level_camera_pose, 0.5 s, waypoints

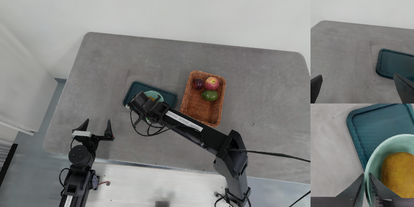R -41 750 299, -24 88 42, 65 -17 74, 5. L -235 712 229, 8 22 97, 99 -9 -6, 91. Camera 839, 2 91 41, 100 -2 0
R490687325476588542565483574005 L441678307508522597599491494091

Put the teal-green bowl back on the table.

R490687293471587540558483579000
